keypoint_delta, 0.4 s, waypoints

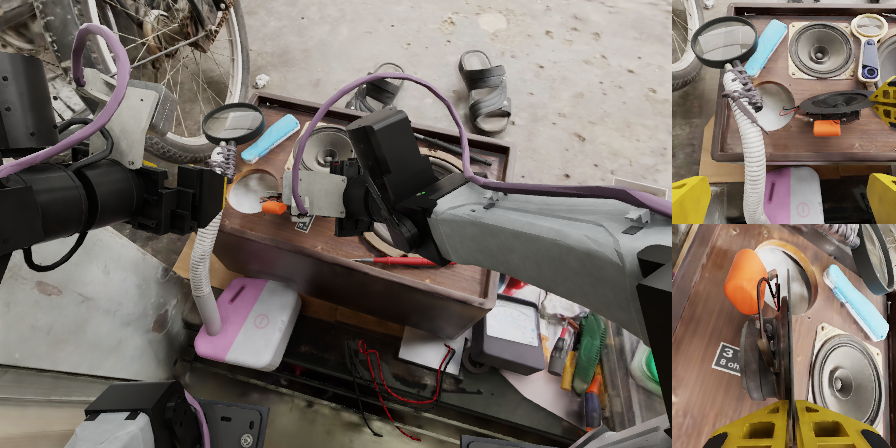R -46 477 294, -60 65 46, 7 -53 84, 3. L -197 343 238, 23 74 63, 95 -4 -30, 81. Camera 565, -5 89 46, 100 6 0

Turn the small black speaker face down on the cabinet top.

R498490498485484500502508491 L513551489521470507539467529
